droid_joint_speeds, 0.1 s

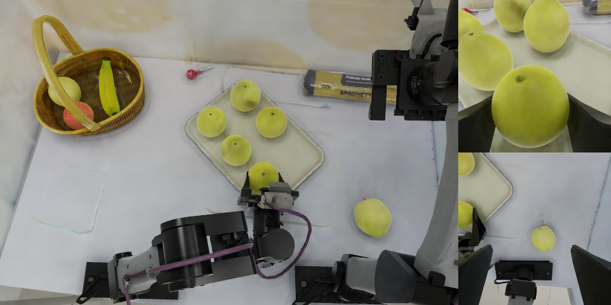R joints -10 86 110 -88 -5 -8, 272 -270 310, 43 1 -90, -1 -100 -1, 86. L joints -77 125 34 81 -78 -4, 233 -58 45, 100 0 -4, 0 -99 -11, 68. Camera -2 -22 885, 33 5 -94, 2 -100 -5

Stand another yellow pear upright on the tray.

[0.00, 0.00, 0.00, 0.00, 0.00, 0.00, 0.00, 0.00, 0.00, 0.00, 0.00, 0.00, 0.00, 0.00]
